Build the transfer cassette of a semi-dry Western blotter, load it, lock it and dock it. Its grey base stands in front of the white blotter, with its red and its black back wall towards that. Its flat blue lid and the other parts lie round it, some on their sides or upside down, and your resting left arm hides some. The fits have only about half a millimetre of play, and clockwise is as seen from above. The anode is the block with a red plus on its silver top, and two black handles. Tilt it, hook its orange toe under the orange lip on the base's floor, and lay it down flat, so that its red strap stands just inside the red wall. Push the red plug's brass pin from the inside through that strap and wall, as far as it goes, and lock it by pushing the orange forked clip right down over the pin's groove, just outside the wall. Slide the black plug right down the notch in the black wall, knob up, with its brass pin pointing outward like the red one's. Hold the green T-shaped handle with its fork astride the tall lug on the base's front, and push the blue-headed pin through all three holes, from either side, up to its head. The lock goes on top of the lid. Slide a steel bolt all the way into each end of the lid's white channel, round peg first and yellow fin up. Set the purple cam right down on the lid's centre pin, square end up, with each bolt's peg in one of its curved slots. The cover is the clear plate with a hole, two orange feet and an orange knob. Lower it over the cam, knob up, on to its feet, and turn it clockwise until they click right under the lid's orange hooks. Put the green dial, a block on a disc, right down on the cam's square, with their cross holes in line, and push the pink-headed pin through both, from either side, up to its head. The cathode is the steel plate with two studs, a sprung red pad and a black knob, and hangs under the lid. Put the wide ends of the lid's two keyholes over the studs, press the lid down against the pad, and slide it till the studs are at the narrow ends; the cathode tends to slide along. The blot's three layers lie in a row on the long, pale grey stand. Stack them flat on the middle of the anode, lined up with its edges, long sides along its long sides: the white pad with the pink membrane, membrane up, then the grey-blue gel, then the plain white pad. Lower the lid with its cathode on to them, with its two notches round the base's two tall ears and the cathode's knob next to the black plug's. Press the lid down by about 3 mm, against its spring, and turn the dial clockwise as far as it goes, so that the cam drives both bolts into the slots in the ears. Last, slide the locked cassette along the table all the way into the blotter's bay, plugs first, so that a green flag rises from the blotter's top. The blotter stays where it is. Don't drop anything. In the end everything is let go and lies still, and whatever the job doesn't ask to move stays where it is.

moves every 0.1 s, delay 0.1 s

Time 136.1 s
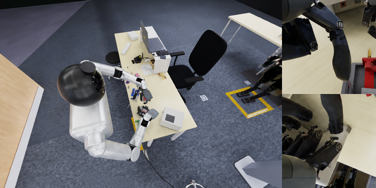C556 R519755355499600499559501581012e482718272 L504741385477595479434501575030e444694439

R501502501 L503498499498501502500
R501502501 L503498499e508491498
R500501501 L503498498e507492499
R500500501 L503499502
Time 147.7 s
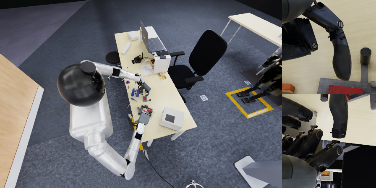C556 R497745346493592538531466589033e474718247 L508754414475586456405485526030e436698447

R490497494503499501500e489502493 L500505510500495502500
R491498495e490502494 L500504509500495502500
R490499496502499501500 L500504508500496502500
R491498496 L499504507499497501500
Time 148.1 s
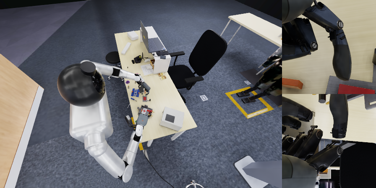C556 R493744344491591541530463588034e471718244 L508755417476586455403483520030e435699447

R493498496502500500500 L499503506499497501500
R496498497 L499502504
R498500498 L499503506500497501500
L499503507500496502500
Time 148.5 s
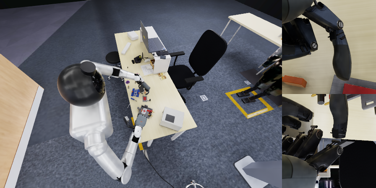C556 R491743342491590543529461587034e469718242 L509756418476585453403482517030e435699447

L499504507500496502500
L499504506500497501500
L499503506
L500503506500497501500
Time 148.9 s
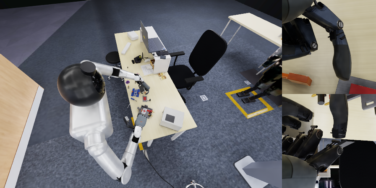C556 R491743342491590543530461587034e469718242 L509757420477585452403481513031e434699447

L500502506500497501500
L500502505
L499503504500498501500
L500502504
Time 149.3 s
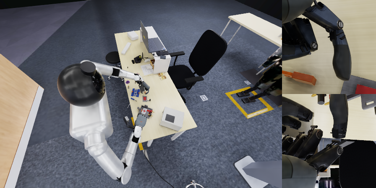C556 R491743342491590543529461587034e469718242 L509758422477584451403480510031e434699447

L500501504500498501500
L500501504500497501500
L500501504
L499502504499498501500
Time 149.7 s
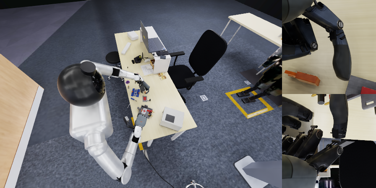C556 R491743342491590543529461587034e469718242 L509758423478584451403479508031e434699447

L499503505
L499502504500498501500
L500501502
hold
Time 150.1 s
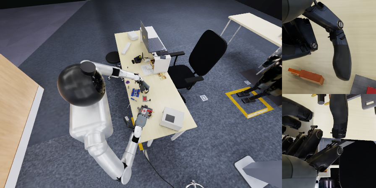C556 R491743342491590543529461587034e469718242 L509759425478584450403478505031e434699447

hold
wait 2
L501503506503499497500
L502505512506498495500
L502506514508498494500
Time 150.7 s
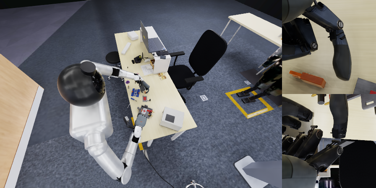C556 R491743342491590543529461587034e469718242 L509760426481586452402481504031e434700448

L502505511507499495500
L501505510506500495500
L502505511507499495500
L501506511507499495500
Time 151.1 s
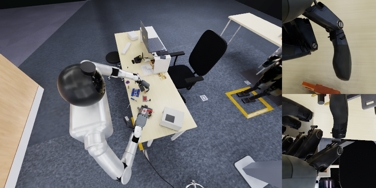C556 R491743342491590543529461587034e469718242 L511761431489591460401488500031e432700449

L501505510506499495500
L500504507504500497500
L500504505503500498500
L501505506504500498500
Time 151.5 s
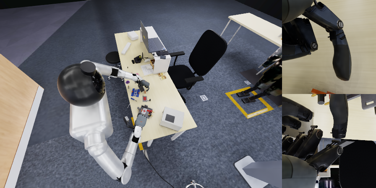C556 R491743342491590543529461587034e469718242 L511763434496594467400495498031e430701449

L500506505504500498500
L501505504503500497500
L501505503503500497500
L500505503503500498500
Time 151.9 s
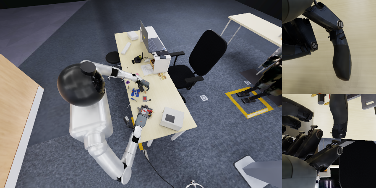C556 R491743342491590543529461587034e469718242 L512765437500596472400499497031e430701449

L500504502
L500505500
L500504499
L501503499
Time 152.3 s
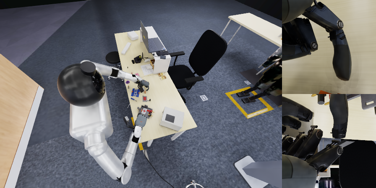C556 R491743342491590543529461587034e469718242 L512767438501596473400500496031e431702448

L501503499
L501502498
L501502499
L501503499
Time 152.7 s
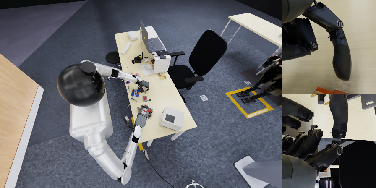C556 R491743342491590543529461587034e469718242 L512768438501596473400500496031e432702447

L501503499
L501502499
L501502499
L501502499
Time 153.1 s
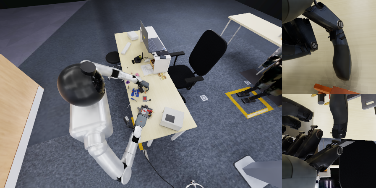C556 R491743342491590543529461587034e469718242 L512770438501596473400500496031e433702445

L501502499
L501502499
L501502499
hold
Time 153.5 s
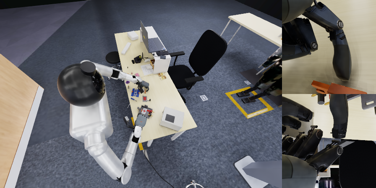C556 R491743342491590543529461587034e469718242 L512771438501596473400500496031e434702444

hold
hold
hold
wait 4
L500500500500499500467
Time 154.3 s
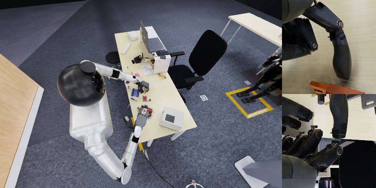C556 R491743342491590543529461587034e469718242 L512771438501596474400500497031e434701444

L500500500500499500467
L500500500500500500495
hold
hold
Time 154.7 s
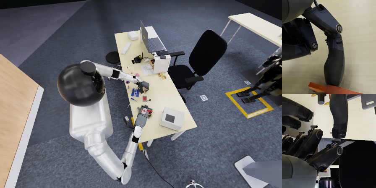C556 R491743342491590543529461587034e469718242 L512771438501597474400500497007e434701444

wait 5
L499487499
L499475497499500500499
L494474482492502502499
L490477467486503503499
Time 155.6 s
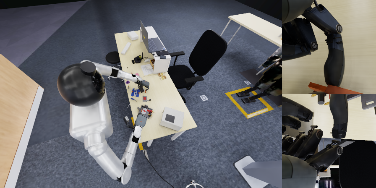C556 R491743342491590543529461587034e469718242 L512764435500596471400499497007e430702449

L492485472489503502499
L495493484494502502499
L496495488496501502499
L496494487495501501499
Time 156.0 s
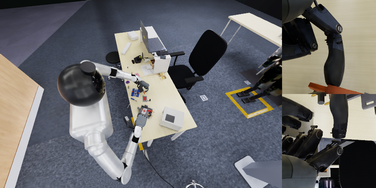C556 R491743342491590543529461587034e469718242 L510758426496591459400496500007e426703450

L496494487495501501499
L496495487495501502499
L497495488495501501499
L497496487495501501499
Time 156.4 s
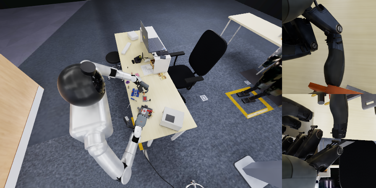C556 R491743342491590543529461587034e469718242 L509755421494588453400494502007e425704450

L496496485495502502499
L496496484495502501499
L497495484495501501499
L496496484494501502499
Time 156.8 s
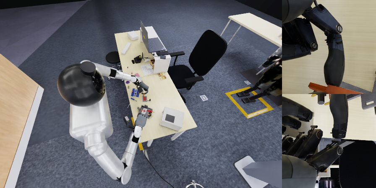C556 R491743342491590543529461587034e469718242 L508753416492585447400493504007e425705449

L496496484494502501499
L497496486495502501499
L497495485495501501499
L497495485495501501499
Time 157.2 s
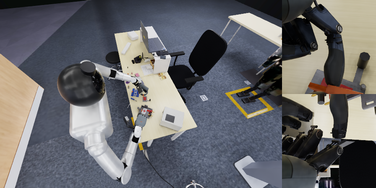C556 R491743342491590543529461587034e469718242 L506752410490580442401492506007e425706448

L495497484494502502499
L496496484494502501499
L496495484494502501499
L496495484494501501499
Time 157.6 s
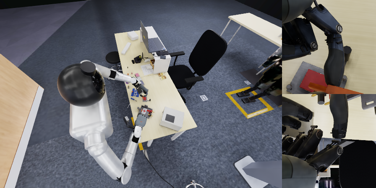C556 R491743342491590543529461587034e469718242 L505750405487576436401490508007e424707446

L497496485495501501499
L497497485495502502499
L496496485495502502499
L496496485495501501499
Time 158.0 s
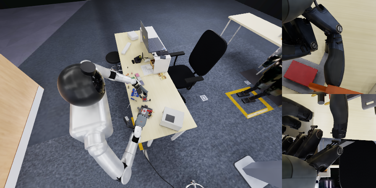C556 R491743342491590543529461587034e469718242 L504748400485571432401489511007e424708445

L496496485494501501499
L496495485494501501499
L497495485494502501499
L497496485495502501499
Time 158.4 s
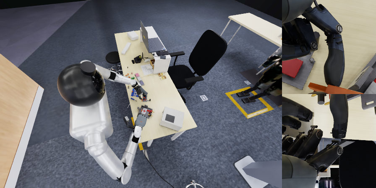C556 R491743342491590543529461587034e469718242 L503746394483565426401489513007e424709442

L497496485495501502499
L496496485495501502499
L496496484494502501499
L496496484494502501499
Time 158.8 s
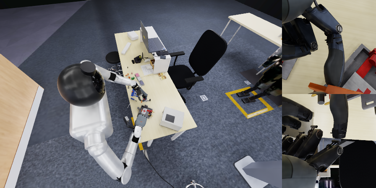C556 R491743342491590543529461587034e469718242 L502745389481560423402487515007e424710440

L496496485494501502499
L496496485494501502499
L496496486495501501499
L496497485495501501499
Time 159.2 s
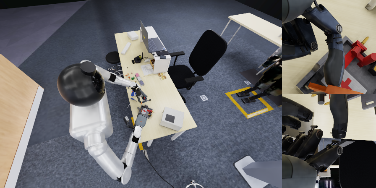C556 R491743342491590543529461587035e469718242 L501743383478553418402487518007e424711437

L496497485494502501499
L496497484494502501499
L496498484495501502499e499505487
L495499484494501502499
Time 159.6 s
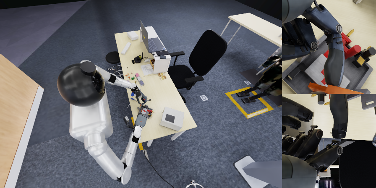C556 R491743342491590543529461587035e469718242 L500741378476548415403487520007e425712435

L496499486494501502499
L497498487495502501499
L498498491497501500499
L497499492497501501499
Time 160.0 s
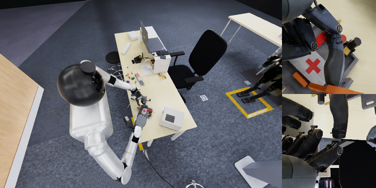C556 R491743342491590543529461587035e469718242 L499741372474541412403487522007e424713431

L497499490497501501499
L497500489497501501499
L497500490497501501499
L497500492497501501499
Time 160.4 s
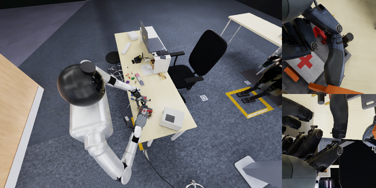C556 R491743342491590543529461587035e469718242 L498740369473537411404487524007e425713429

L497499492497501501499
L497500492497501501499
L497500493
L497500493498501500499
